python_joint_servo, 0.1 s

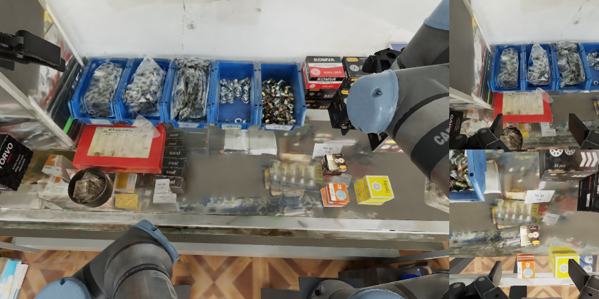R joints -79 -77 -120 -73 90 11, 397 -331 212, 0 0 -100, 0 -100 0, 88. L joints -45 -53 -111 -86 69 42, 376 321 432, 48 -3 -87, -4 -100 1, 88. Camera 58 -10 734, 48 2 -88, 3 -100 -1
right.servo_j([-1.373, -1.341, -2.095, -1.280, 1.572, 0.192])
right.gripper.move(0.088)
left.servo_j([-0.794, -0.921, -1.931, -1.501, 1.205, 0.738])
left.gripper.move(0.088)

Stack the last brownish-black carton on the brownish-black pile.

finish()
